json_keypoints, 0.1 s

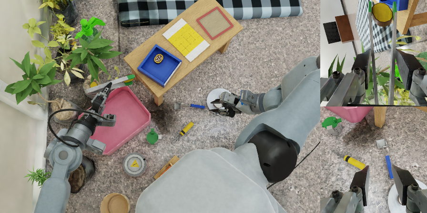R 203 -353 190, 52 37 -77, 58 -82 -1, 32. L 472 -71 382, 43 -83 -36, -5 38 -92, 31. Camera 96 18 1436, 19 -16 -97, -65 -76 0
{"right": {"points": [140.4, -397.2, 282.2, 188.0, -331.6, 190.0, 217.7, -373.9, 189.7]}, "left": {"points": [420.1, 28.7, 425.0, 470.6, -60.9, 358.1, 472.9, -80.3, 405.4]}}

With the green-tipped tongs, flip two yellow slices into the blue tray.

{"right": {"points": [140.6, -397.0, 282.5, 187.9, -331.0, 190.3, 218.1, -373.9, 190.0]}, "left": {"points": [416.6, 12.9, 423.3, 468.2, -81.0, 365.6, 464.4, -97.0, 402.1]}}
